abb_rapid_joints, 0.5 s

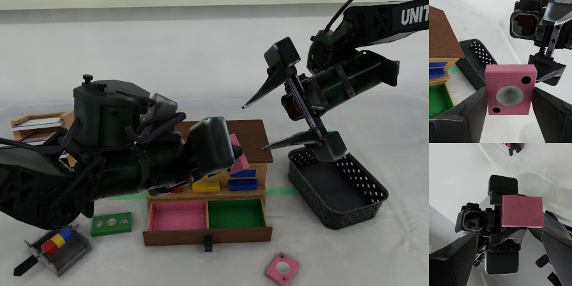R joints 17 115 88 -70 -72 36, 294 -57 273, -32 90 -30, -55 -44 -71, 63. L joints -45 86 34 33 14 -43, 268 -7 237, 48 -83 -30, -46 -53 71, 40. Camera -105 30 561, 78 -4 -62, -5 -100 0
T_ROB_R: MoveAbsJ [16.6,114.6,88.3,-70.0,-71.8,35.6], vmax, fine, tool0;
T_ROB_R: g_MoveTo 63.5;
T_ROB_L: MoveAbsJ [-45.1,86.1,34.0,33.3,14.0,-43.1], vmax, fine, tool0;
T_ROB_L: g_MoveTo 39.8;

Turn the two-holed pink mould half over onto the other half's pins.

T_ROB_R: MoveAbsJ [16.6,114.7,88.3,-70.0,-71.9,35.6], vmax, fine, tool0;
T_ROB_R: g_MoveTo 63.7;
T_ROB_L: MoveAbsJ [-43.0,86.5,31.4,44.7,18.2,-41.6], vmax, fine, tool0;
T_ROB_L: g_MoveTo 29.0;
